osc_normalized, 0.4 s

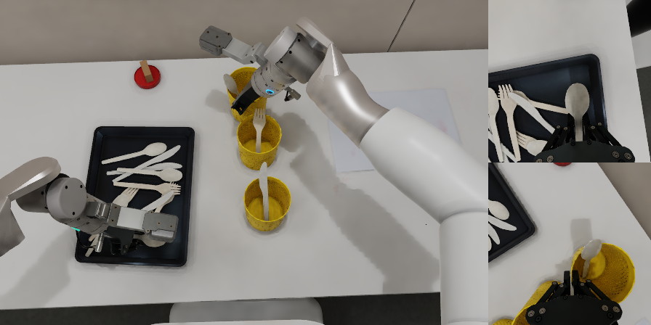R 591 -7 104, 23 35 -91, 85 -53 1, 4. L 316 194 55, -5 -27 -96, -99 15 1, 13. Camera 149 -10 852, 38 -1 -93, -3 -100 0

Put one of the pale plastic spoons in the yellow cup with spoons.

[0.003, -0.004, 0.003, -0.008, -0.003, 0.003, 1.00, -0.001, -0.009, 0.067, 0.000, 0.000, 0.000, 1.00]
